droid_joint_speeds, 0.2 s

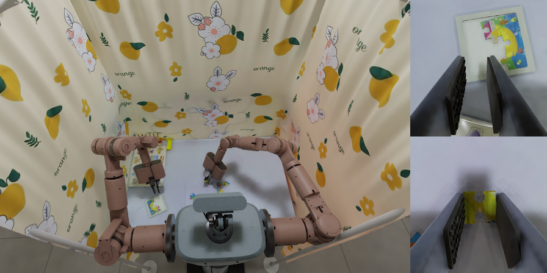R joints -3 104 126 49 -22 50 -97, 384 24 16, -22 30 -93, 80 60 0, 26. L joints -44 90 -113 97 1 64 146, 309 321 84, -47 -12 -87, -23 97 -1, 17. Camera -164 35 1288, 57 -1 -82, -5 -100 -3

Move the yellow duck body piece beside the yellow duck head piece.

[0.00, 0.00, 0.00, -0.01, 0.00, 0.01, 0.00, 0.75, 0.00, 0.00, 0.00, 0.00, 0.00, 0.00, 0.00, 0.81]
